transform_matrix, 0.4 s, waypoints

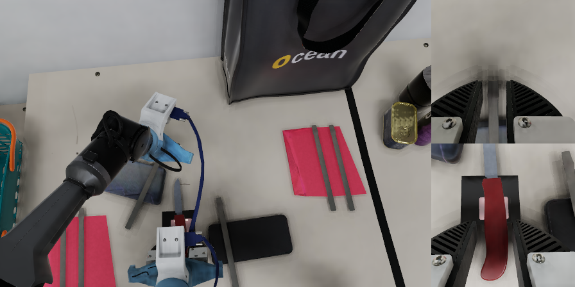R 202 32 17, 53 -4 -85, -6 -100 0, 37. L 411 52 25, 24 -12 -96, -46 -89 0, 23. Camera 164 -40 733, 33 -3 -94, -11 -99 -1
right matrix: 0.846 -0.065 0.529 0.202 -0.055 -0.998 -0.035 0.032 0.530 0.001 -0.848 0.017; gripper: 0.037
left matrix: 0.855 -0.460 0.240 0.411 -0.444 -0.888 -0.119 0.052 0.268 -0.005 -0.963 0.025; gripper: 0.023

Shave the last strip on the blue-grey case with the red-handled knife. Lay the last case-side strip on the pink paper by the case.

right matrix: 0.850 -0.065 0.522 0.202 -0.059 -0.998 -0.027 0.031 0.523 -0.008 -0.852 0.014; gripper: 0.032
left matrix: 0.855 -0.459 0.240 0.410 -0.446 -0.888 -0.110 0.053 0.264 -0.013 -0.964 0.019; gripper: 0.020
